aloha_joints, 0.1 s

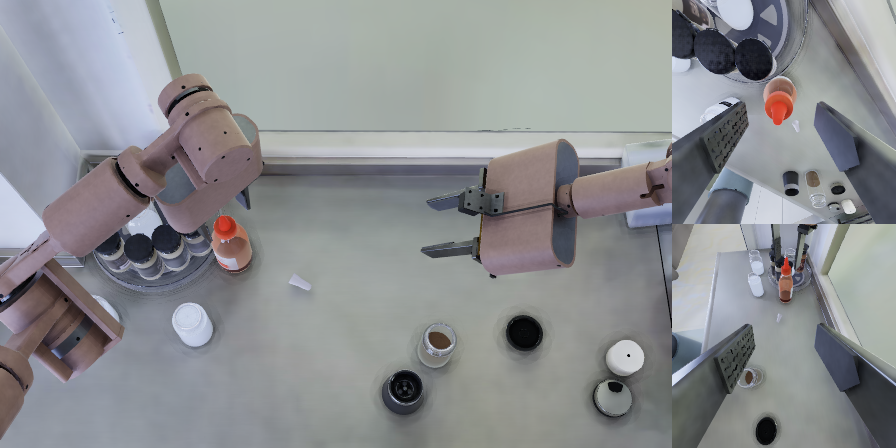R joints -17 54 19 -91 101 60 -36, 455 -115 264, 10 70 -70, 99 -14 1, 58. L joints -144 -98 142 -72 -39 111 -102, 509 174 163, 0 0 -100, 71 -71 0, 64. Camera 65 11 1230, 38 0 -93, 1 -100 0
[-2.509, -1.711, 2.484, -1.264, -0.675, 1.935, -1.786, 0.78, -0.292, 0.934, 0.329, -1.588, 1.767, 1.044, -0.620, 0.71]

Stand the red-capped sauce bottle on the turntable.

[-2.491, -1.704, 2.497, -1.249, -0.670, 1.907, -1.781, 0.77, -0.291, 0.937, 0.323, -1.593, 1.759, 1.044, -0.606, 0.70]
